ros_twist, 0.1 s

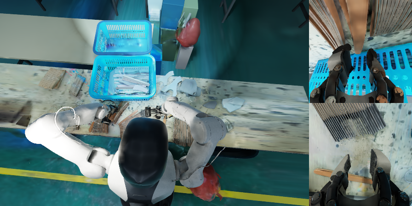R 353 -23 91, -3 50 -87, 99 13 4, 38. L 393 298 45, 40 -16 -90, 36 93 -1, 27. Camera 77 -45 1072, 35 2 -94, 8 -100 1

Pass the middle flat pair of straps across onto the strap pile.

right_twist: {linear: {x: 0.000, y: 0.000, z: 0.000}, angular: {x: 0.00, y: 0.00, z: 0.00}}
right_gripper: {position: 0.038}
left_twist: {linear: {x: 0.011, y: -0.006, z: -0.016}, angular: {x: 0.00, y: 0.00, z: 0.00}}
left_gripper: {position: 0.027}
